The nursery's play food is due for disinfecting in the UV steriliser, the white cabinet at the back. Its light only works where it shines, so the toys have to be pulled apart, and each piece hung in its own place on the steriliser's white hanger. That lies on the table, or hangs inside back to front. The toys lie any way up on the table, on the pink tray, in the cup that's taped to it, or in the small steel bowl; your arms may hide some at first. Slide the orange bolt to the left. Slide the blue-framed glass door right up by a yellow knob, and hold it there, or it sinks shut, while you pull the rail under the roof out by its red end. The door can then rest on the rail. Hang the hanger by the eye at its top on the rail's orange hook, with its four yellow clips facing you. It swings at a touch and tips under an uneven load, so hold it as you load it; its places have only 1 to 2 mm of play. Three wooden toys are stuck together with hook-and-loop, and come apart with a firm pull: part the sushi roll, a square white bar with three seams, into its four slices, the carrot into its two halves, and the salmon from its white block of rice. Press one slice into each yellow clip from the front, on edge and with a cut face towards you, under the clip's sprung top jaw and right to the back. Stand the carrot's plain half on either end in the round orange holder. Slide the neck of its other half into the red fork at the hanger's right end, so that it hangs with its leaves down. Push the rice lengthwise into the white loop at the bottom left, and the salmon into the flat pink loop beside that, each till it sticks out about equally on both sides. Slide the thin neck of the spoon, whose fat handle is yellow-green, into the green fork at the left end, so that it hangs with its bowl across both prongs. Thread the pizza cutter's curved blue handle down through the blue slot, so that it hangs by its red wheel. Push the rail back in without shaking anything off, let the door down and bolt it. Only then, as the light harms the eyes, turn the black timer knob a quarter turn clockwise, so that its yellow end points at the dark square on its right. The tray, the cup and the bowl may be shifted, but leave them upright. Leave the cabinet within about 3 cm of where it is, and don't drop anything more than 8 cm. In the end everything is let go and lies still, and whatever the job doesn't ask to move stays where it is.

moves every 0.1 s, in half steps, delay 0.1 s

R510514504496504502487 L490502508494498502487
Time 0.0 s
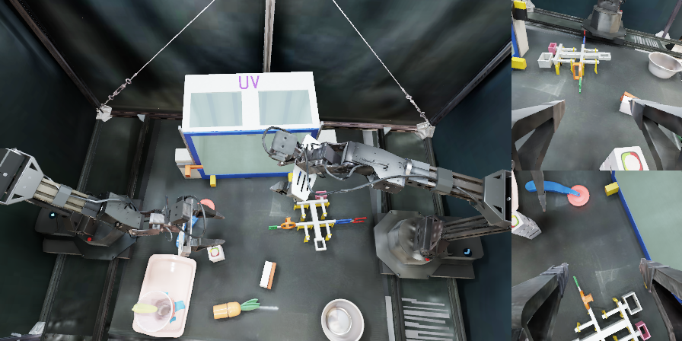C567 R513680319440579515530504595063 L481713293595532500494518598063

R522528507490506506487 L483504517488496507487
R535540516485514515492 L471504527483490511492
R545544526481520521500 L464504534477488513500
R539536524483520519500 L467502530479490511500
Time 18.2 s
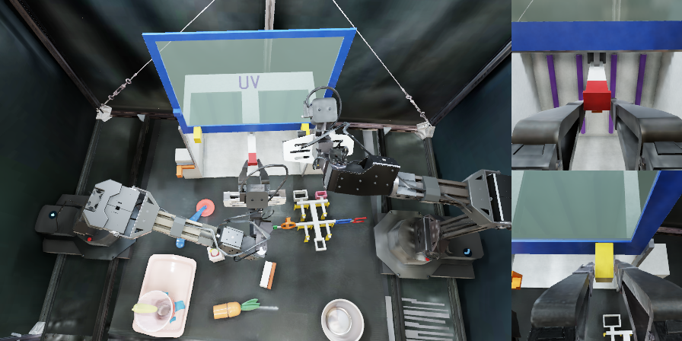C567 R532666344492561579600501509016 L500683329497500600400500497020

R502520506 L500484420
R502522506 L499484428
R500520506 L499484446
R500518506 L498484458
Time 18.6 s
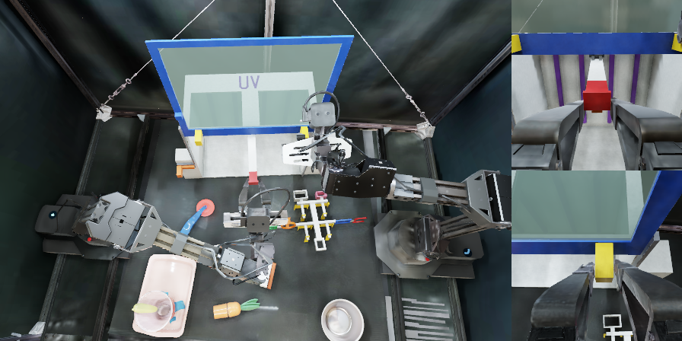C567 R532670344492561579600501509016 L501683317497500600400500497020

R500518506 L498484468
R500512506500500500490 L499484474
R502510506 L497484484
R500508506 L497484486
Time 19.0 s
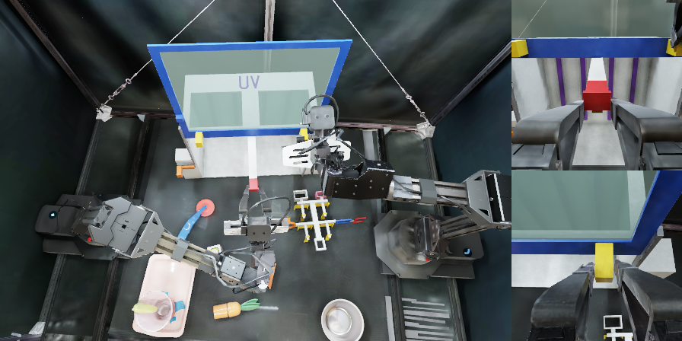C567 R532671344492561579600502509016 L501683314496500600400500496020

R500510506500500498531 L498484490
R500508504500500498531 L498484494
R502508504498500498526 L498484494502500496530
R500504506500500498507 L498484494502500496530
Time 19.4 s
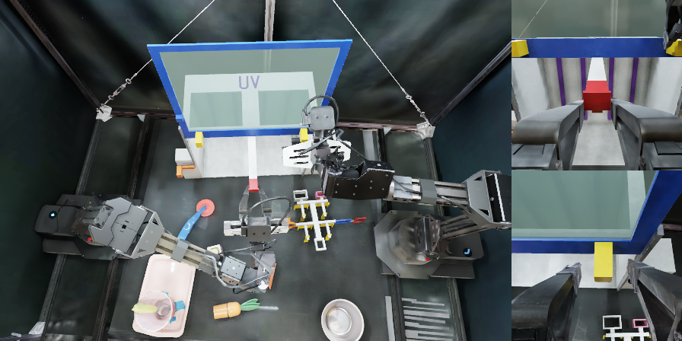C567 R532671344492561579600501509046 L501682314496499600400500496024

R500504506 L498484494502500496525
R500504504 L498488494502502498507
R498504504 L498488494
R498502506 L498490494
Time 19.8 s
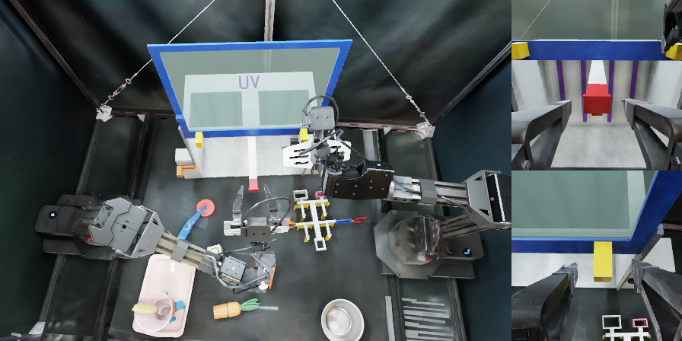C567 R532672344492561579600501509046 L501682314496498600400501496049

R498502504 L498492494
R498504504 L496492494
R500494494 L496492492
R501484484 L498492492
R501476472 L497492478
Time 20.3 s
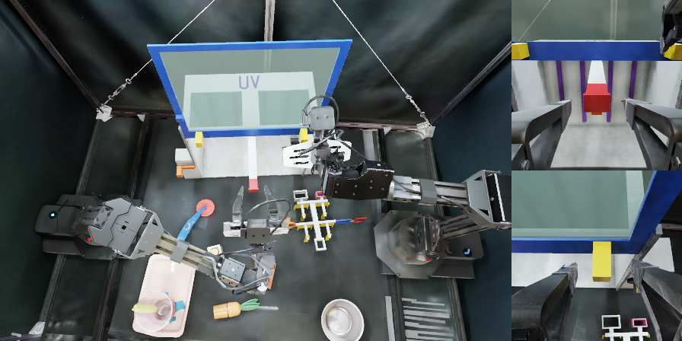C567 R533671344494561579600500508046 L501682313497498600400501497049

R496472468 L499492470
R495472472 L500494466
R495478478 L500500468
R495484488 L503502480
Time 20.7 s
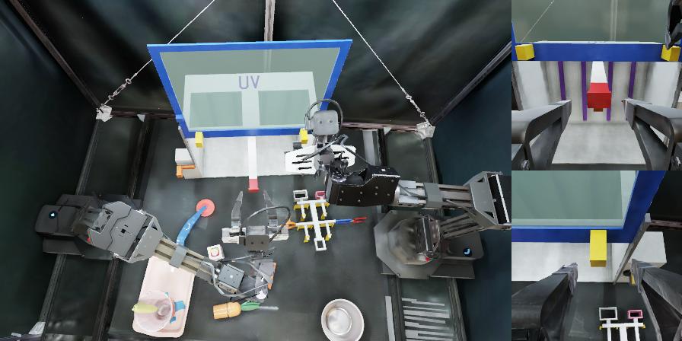C567 R533668339493561579600500508046 L501680309497498600400501497049

R494486492 L501502484
R494490494 L501500484
R494490494 L501500482
R494492496 L503500480
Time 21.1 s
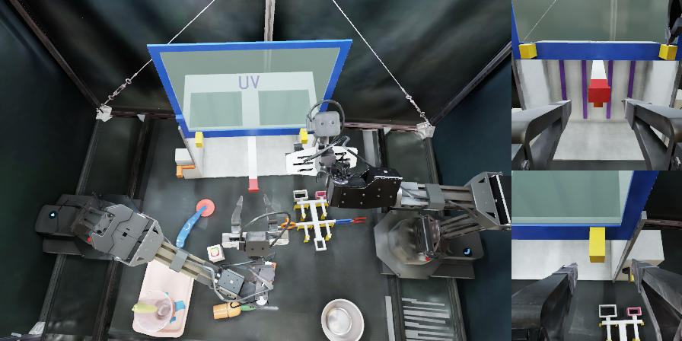C567 R534667338494561579600500508046 L501680307497498600400501497049

R494492496 L503500480
R494494498 L501500486
R492492496 L500502492
R492492498 L500498496
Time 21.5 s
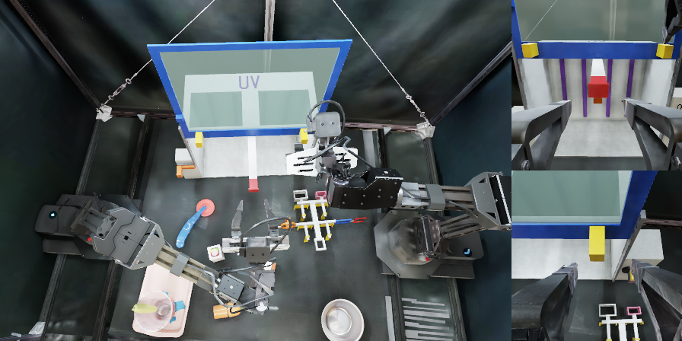C567 R534667337494561579600500508046 L501680304497498600400501497049

R492494498
R492494498
R494496498
R492496498
R492494498
R492494500
R492494498
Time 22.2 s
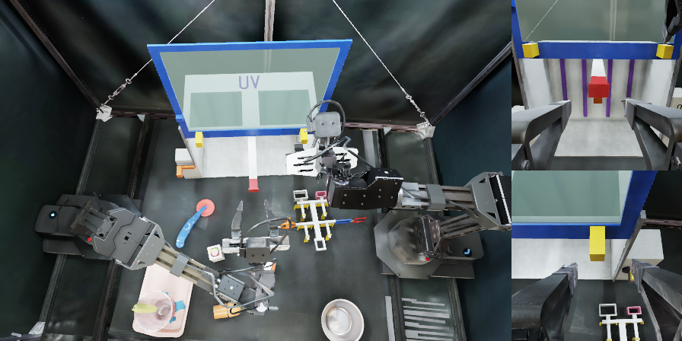C567 R534667337493561579600500508046 L501680304497498600400501497049

R494494498
R492494498
R492494498
R492494500
R492494498
R494496498
R492496498
R492494498
R494494500
R494496498
R494496498
R492494500
R494494500
R494496498
R494498500
R494498500
R494496498
R494496498
R494498500
R494498498
R494496498
R494496498
R494500498504494500487
R496502496508488498487
R498508492514476495491
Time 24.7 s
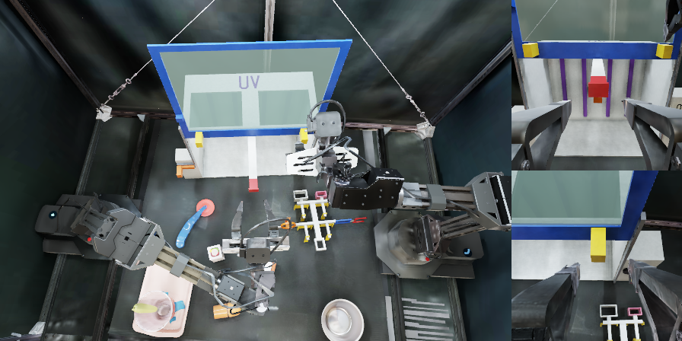C567 R533666337491559580599500511035 L501680304497498600400501497049

R502514490520470493500
R501518488524464493500
R501520488526462491500
R500522490526460491500
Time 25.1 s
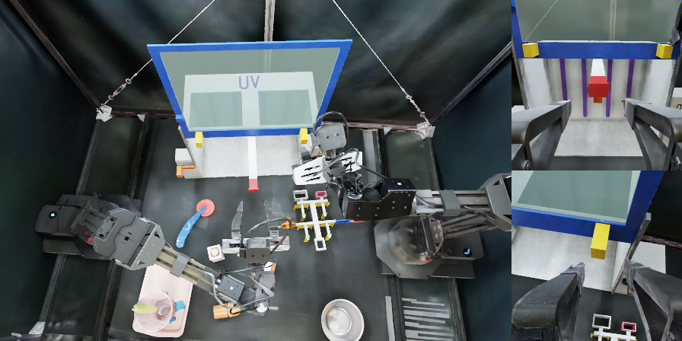C567 R534668335477549584595495529033 L501680304497498600400501497049

R500524490525460489500
R499526488525460489500
R499526486525460489500
R501528486523460489500
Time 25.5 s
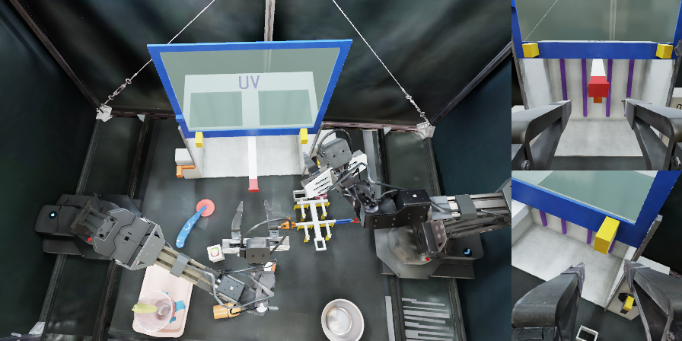C567 R535670333459538583586484549033 L501680304497498600400501497049

R501530486523460489500
R501532486523460487500
R501536488525462485500
R504538490525462485500
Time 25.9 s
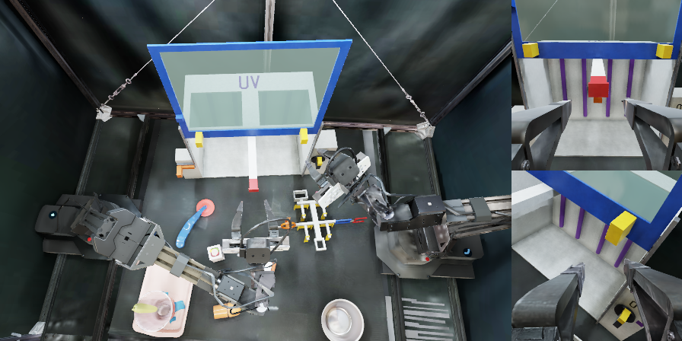C567 R536674330441529576570471565033 L501680304497498600400501497049

R504540492525464483500
R506544490523464481500
R506546490523464479500
R508550490521466477500
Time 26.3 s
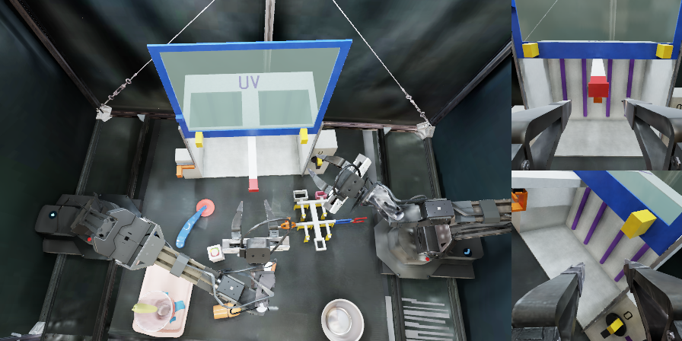C567 R537678328427523565551455573033 L501680304497498600400501497049

R508552490521468477500
R505552488521468475500
R508556490519468471500
R510558490517470469500
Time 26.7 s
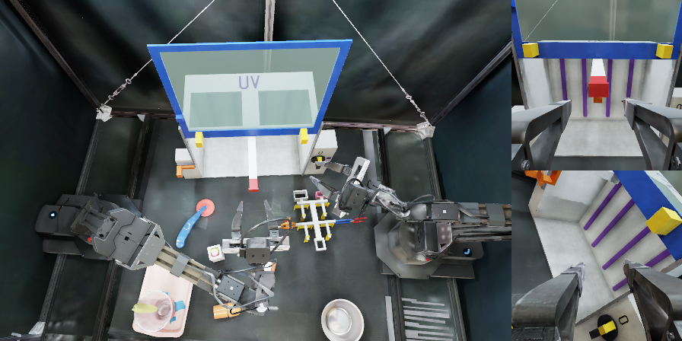C567 R538685325418524552528439574033 L501680304497498600400501497049

R510560490514470467500
R509562488514472465500
R510564490512472465500
R510562490508474466500
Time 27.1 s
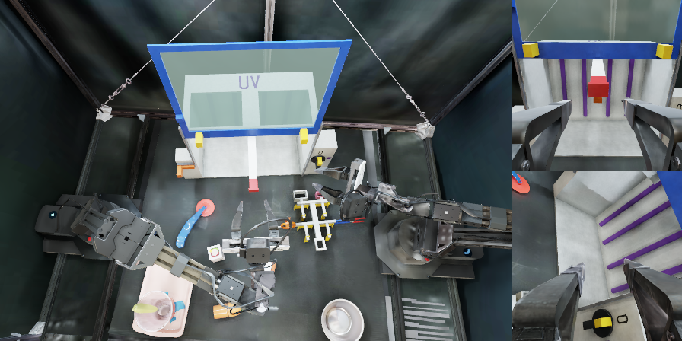C567 R540692322415534539502427568033 L501680304497498600400501497049

R510562492506474464500
R510564490504474462500
R510562490504474462500
R506556490502474462500
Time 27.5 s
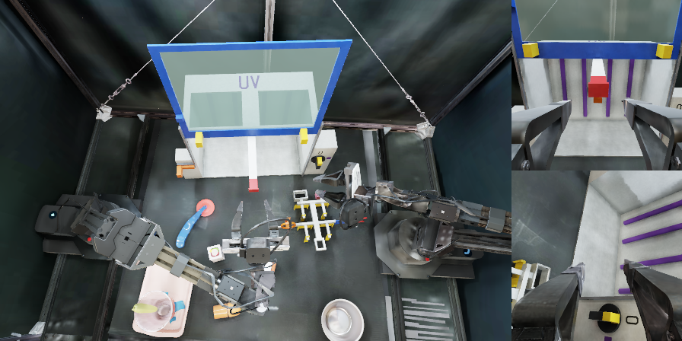C567 R542701319417550527475425561033 L501680304497498600400501497049

R506552492500474462500
R504548492500474462500
R506548494500474462500
R504546492498474464500
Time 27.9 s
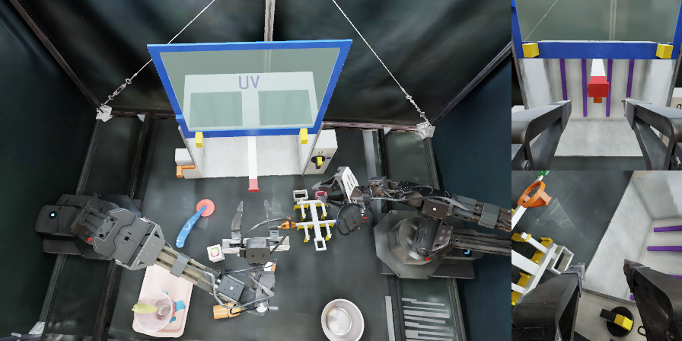C567 R544709317427566515449431551033 L501680304497498600400501497049

R504546494496474462500
R504546492496474462500
R506544490496474462500
R504544490496474464500
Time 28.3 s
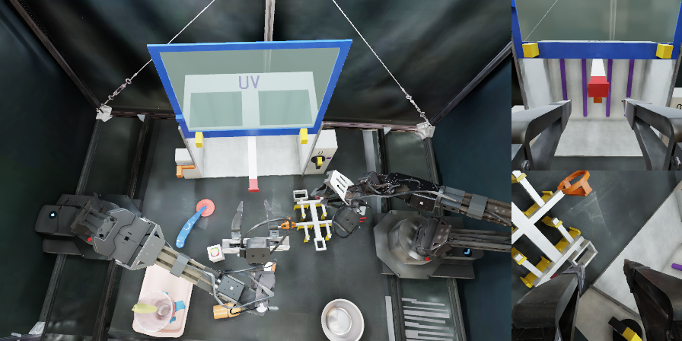C567 R546716316441581505427444540033 L501680304497498600400501497049

R503544488496472464500
R503544484494470464500
R503544484494470462500
R503540484496472462500
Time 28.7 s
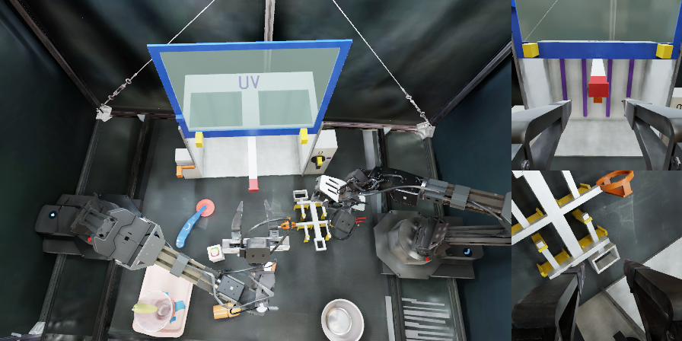C567 R548722314459591496411461525033 L501680304497498600400501497049

R503540482496472464500
R503540482496472464500
R501536484496476468500
R501530486495480474500
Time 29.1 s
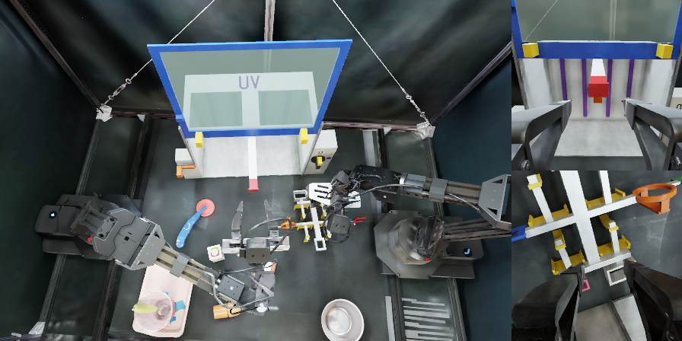C567 R549727312479598492402480509033 L501680304497498600400501497049

R501524488495484478500
R502524490497486480500
R501524488497486480500
R501522488497486482500
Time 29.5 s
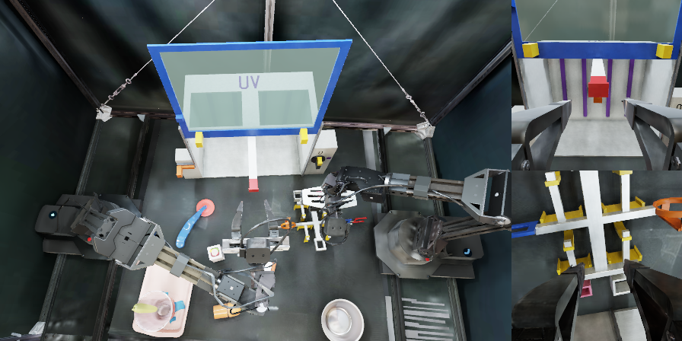C567 R550730311491599491400491499033 L501680304497498600400501497049

R501520488495490484500
R501520488495490486500
R500514490496494490500
R500510492496498494500
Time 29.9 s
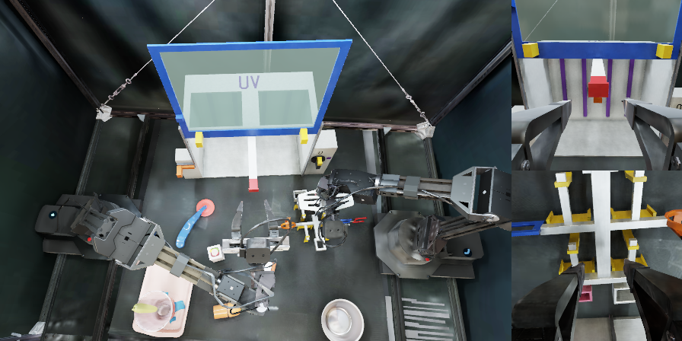C567 R550732310499600491400498493033 L501680304497498600400501497049

R498510492
R498508492
R498508494
R498508494
R500508494
R498508494
R498508494
R500508492
R500508492
R498508494
R498508494
R500508494
R498508492
R500508492
R498508492
R498508492
R500508492
R500508494
R498508494
R498508494
R500508492
R500508494
R498508492
R500508492
R500508492
R500508494
R500508494
R500508494
R500508492
R500508494
R500516492
R500524492496500496500
R499536488496500496500
R501542486494500494500
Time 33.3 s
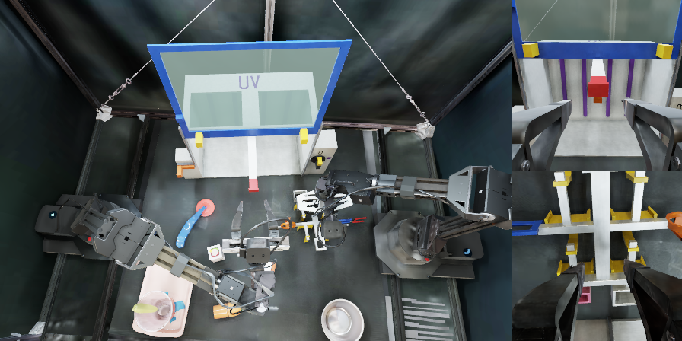C567 R549734311499600491400498492033 L501680304497498600400501497049

R503542486494502494500
R507536486494502494500
R507532486494502496500
R507532486494502496500
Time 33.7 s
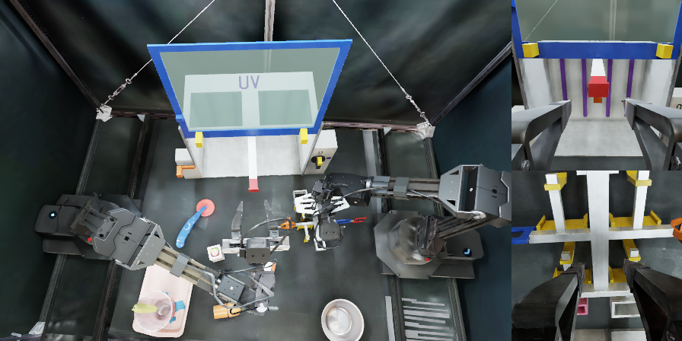C567 R549738310499600491400499492033 L501680304497498600400501497049

R507532486494500494500
R507530488494500494500
R507528486494500494500
R509524488494502494500
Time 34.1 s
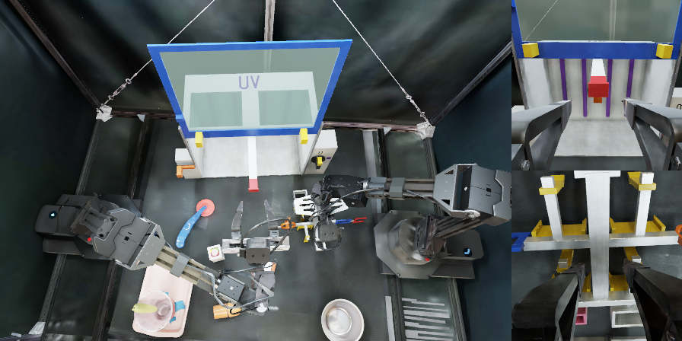C567 R549741310499600491400499492033 L501680304497498600400501497049

R509520488494502494500
R509518488494502494500
R509516488496502496500
R509514488496502496500
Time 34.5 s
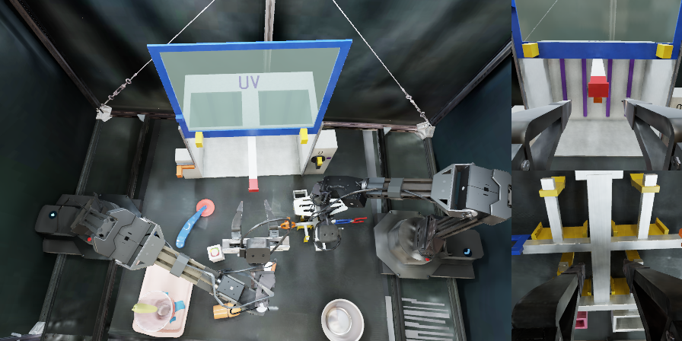C567 R549742310500600490400499492033 L501680304497498600400501497049

R507514488494502496500
R507512488494502496500
R508512490494502496500
R508512490496502496500
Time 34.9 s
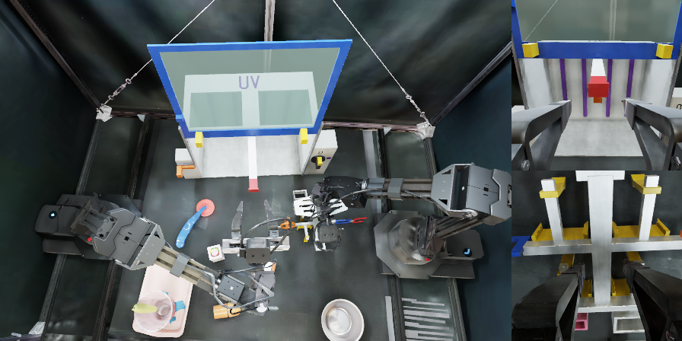C567 R549742309500600490400499491033 L501680304497498600400501497049

R508512490496502494500
R508512490496502494500
R508512490494502496500
R508512490494502496500
R508512490496504496500
R508512492496504496500
R510512490496502494500
R508512490494502496500
R508512490494502496500
R508512490496504496500
R508512492496504494500
R510512490496502494500
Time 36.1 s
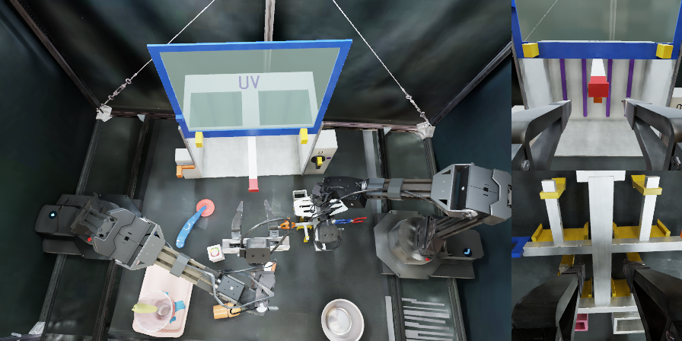C567 R549742309500600490400499491033 L501680304497498600400501497049

R508512490494502496500
R508512490494502496500
R508512492496504496500
R508512492496504494500
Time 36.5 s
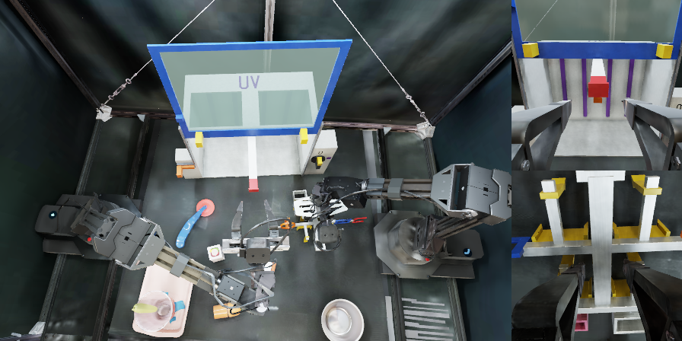C567 R549742309500600490400499491033 L501680304497498600400501497049

R508512492496502496500
R508512492496502496500
R509512488494502496500
R511514487494502494500
R511514485494502496500
R511516487496502496500
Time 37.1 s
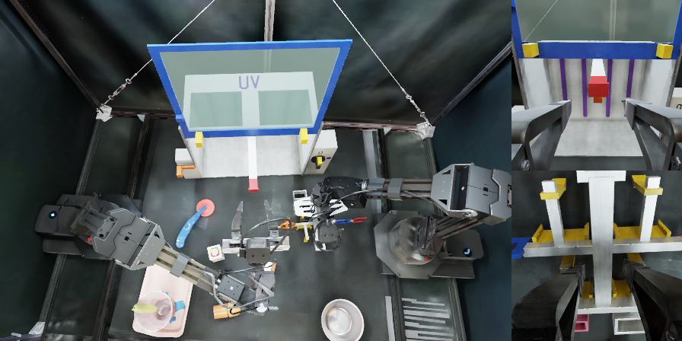C567 R549742309500600490400499491033 L501680304497498600400501497049

R511514487496504496500
R510512490496502494500
R508510490496502496500
R510512490496502496500
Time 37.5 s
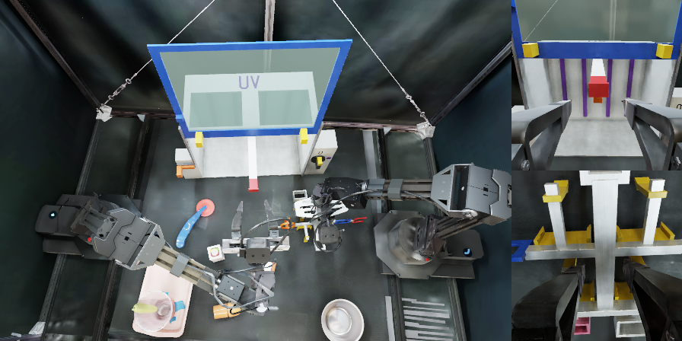C567 R550743309500600490400499491033 L501680304497498600400501497049

R508510490496502496500
R508510490496502496500
R508510490496502496500
R508510490496504496500
R508510490494504496500
R508510490494502496500
R508510490496502496500
R508510492496502496500
R508510490496502496500
R508510492496502496500
R508510492496502496500
R508510490496502496500
R508510492496504496500
R508510490496502496500
R508510490496502496500
R510510490494504494500
R508510490496502496500
R508510490496502496500
R508510492496504496500
R508510492496504496500
R508510490496504496500
R508510490496502496467 L498500496500506500505
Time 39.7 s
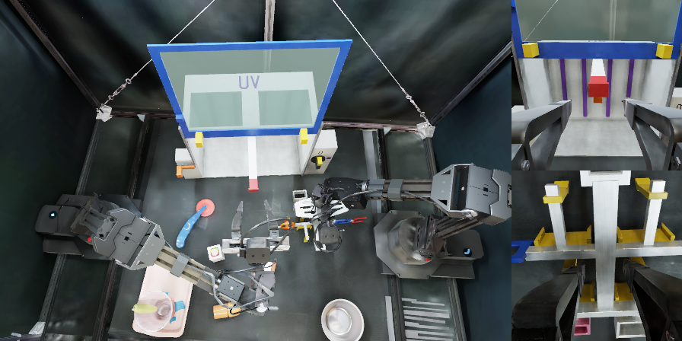C567 R550743309500600490400499491033 L501680304497498600400501497049

R508508490494502496467 L495500488500512500505
R508510490496502496480 L485496479498526500500
R508510490496504496485 L477490471498538498500
R508510490496502496485 L472490467498546498500
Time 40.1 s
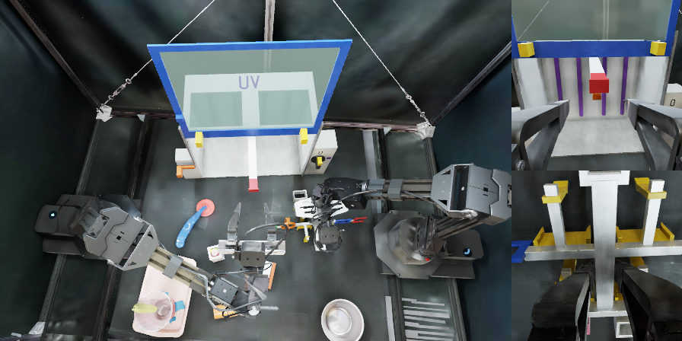C567 R550743309500600490400499491016 L499681301510498600400501510054

R508510492496502496485 L470492469500546500500
R508508492496502496490 L469494475500546500500
R508506490496502496490 L469496477500546500500
R507496488496502496490 L469498479502546500500
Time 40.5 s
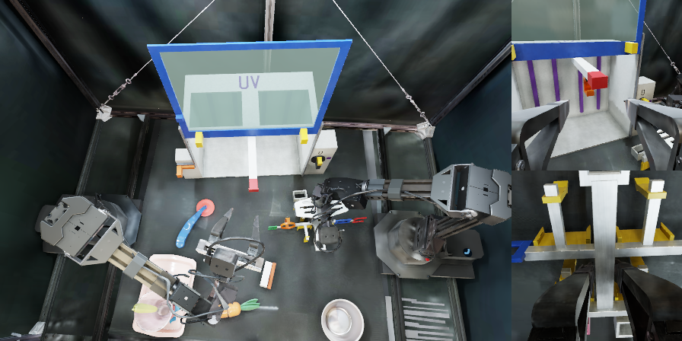C567 R550743309500600490400499491016 L494679296537499593407502537054

R507484486496502496490 L469498481502546502500
R505464478496504496490 L471498479502546502500
R497448472 L471500481502546502500
R486440467494504502490 L471502483502546500500
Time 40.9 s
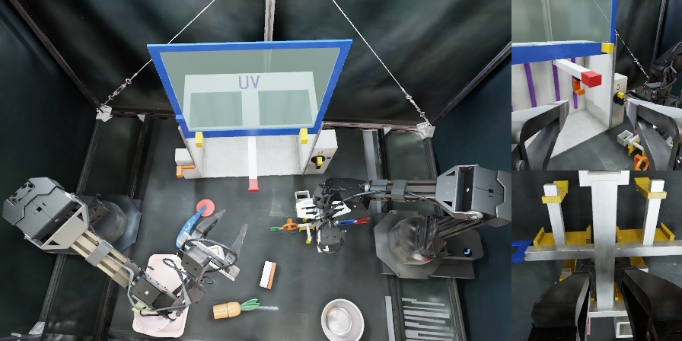C567 R551738306502599490400501492016 L489678292561499579421502561054

R484436463492504504490 L473504483502548502500
R482452469484512509490 L475504483502548502500
R483470473479520515490 L475506483502546502500
R481486481471528519490 L477506483504546502500
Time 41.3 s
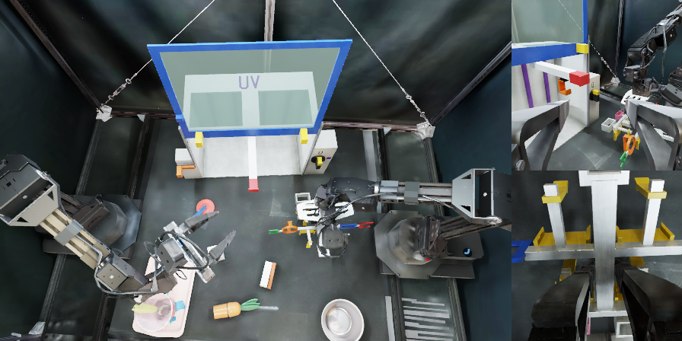C567 R549730301497599484400497496016 L484677290581499559441503581054

R483494489469530522490 L479508481504546502500
R485498489465532522490 L483508481504546502500
R481498487465534524490 L487510481504548502500
R477494487465534524490 L491512484504540504500
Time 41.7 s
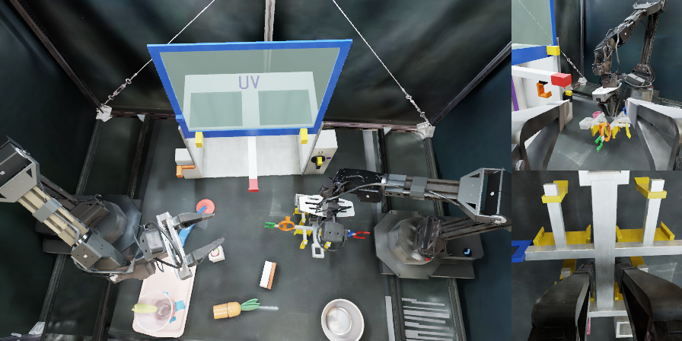C567 R546729300481593469402484513016 L481675286595498533467503595054

R475492485465534524490 L494516490504532504500
R473490487465534522490 L498516492504518504500
R471490487465534522490 L502518498506508504500
R467488488465534524490 L504518500504502506500
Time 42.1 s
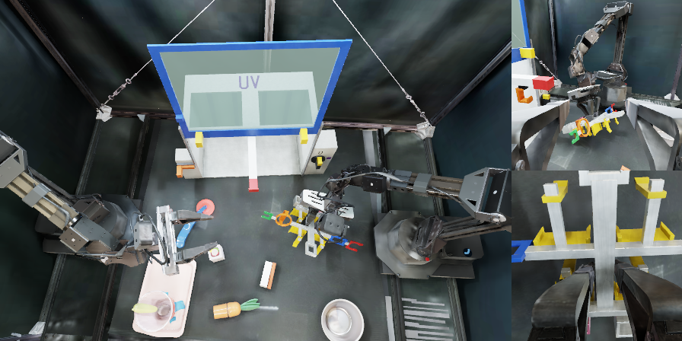C567 R541728298463583459409475533016 L480675285598497519481503598054

R465486488463534524490 L504518502504500504500
R463486490463536522490 L504518502
R461486490461534522490 L504518502504498504500
R459486490461534520490 L504518504502498504500
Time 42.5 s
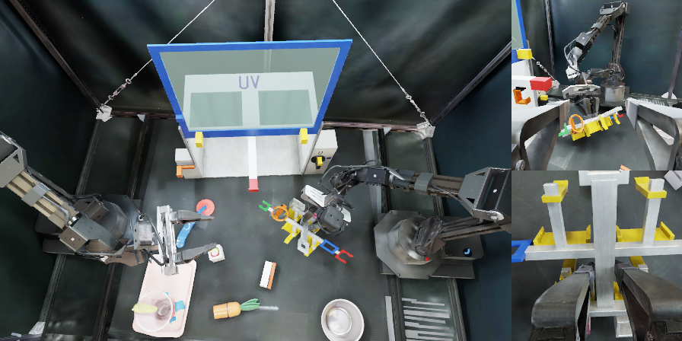C567 R536724296444568453420470552016 L480675284598497518482502598054

R456484492461534520490 L504518504502498506500
R452480492461536520490 L504518504502498504500
R450476492461534522490 L504518504502496504500
R445474491461534522490 L504518504504496504500
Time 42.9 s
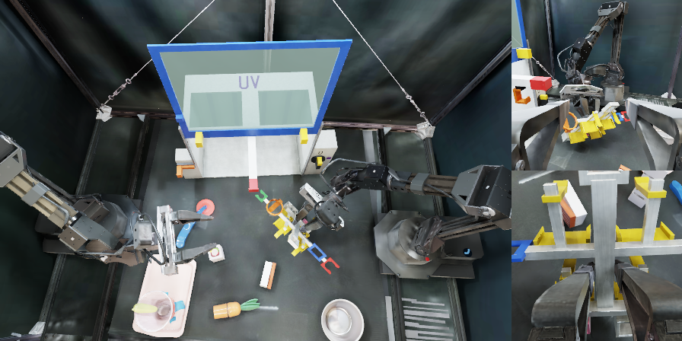C567 R528720295428551454435471570016 L479675285598497518482503598054

R441472487461532522490 L504518502504498504500
R435470485461532520490 L504520500504498506500
R431466487461532520490 L504520500504498506500
R427462487463532520490 L506520500504498506500
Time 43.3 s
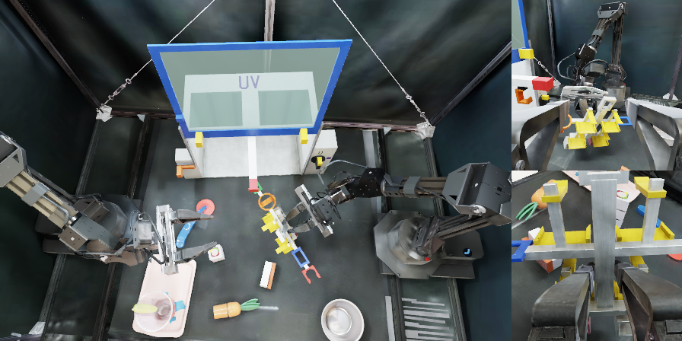C567 R517714292415533459451478585016 L479675285598497519481503598054

R425460488465530522490 L506520500504500504500
R440468495473524517490 L504520498504500504500
R438464497477522515490 L506520500504498506500
R434460499477522515490 L504520500504498506500
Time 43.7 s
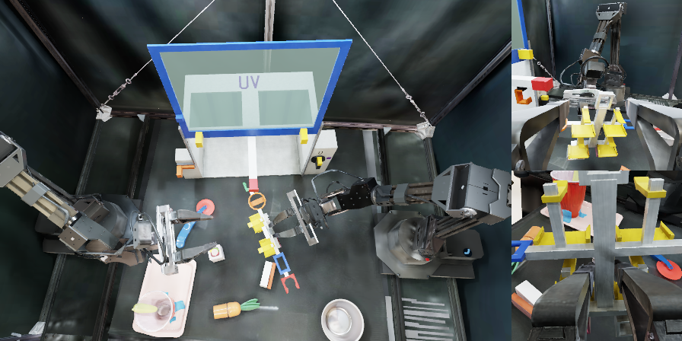C567 R507709289407519467465488593016 L479675285598497518482503598054

R432460495477520515490 L506520500504498506500
R452472496483514511490 L506518500
R458476502486512511490 L506518500
R460478504488512509490 L504518500504498504500
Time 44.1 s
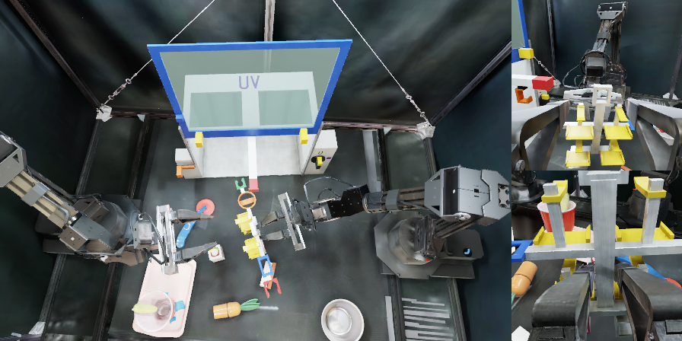C567 R499704288404510474473494596016 L479675285598497518482503598054

R460478504488512509490 L504518500504498504500
R466480500490510506490 L506518498504500506500
R472484501492508506490 L506518498504500506500
R474486503492506506490 L506520498504500506500
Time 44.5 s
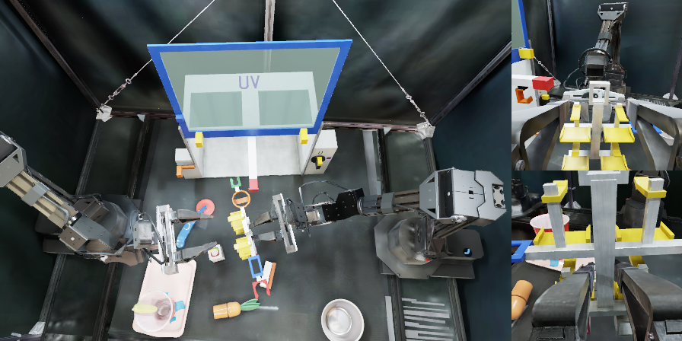C567 R494701287403506477477498597016 L479675285598498518482503598054

R476488505492506506490 L504516502
R478488505492506504490 L504516502
R480486503494506506490 L504516502
R480486501494506506490 L506516502
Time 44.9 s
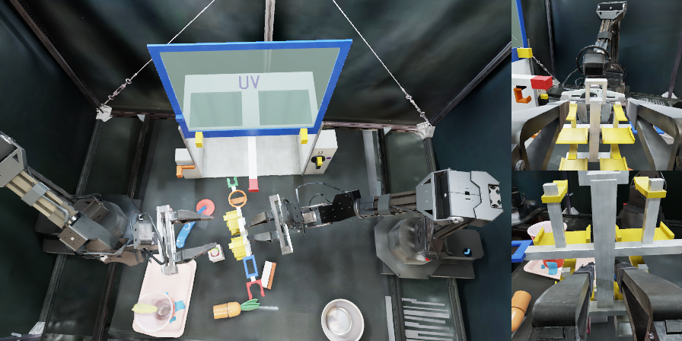C567 R491700287402504479479499598016 L479675285598498518482503598054

R484490503494506504490 L506516502
R488490505496504504490 L504518502
R490494506 L506516502
R490494506 L506516502
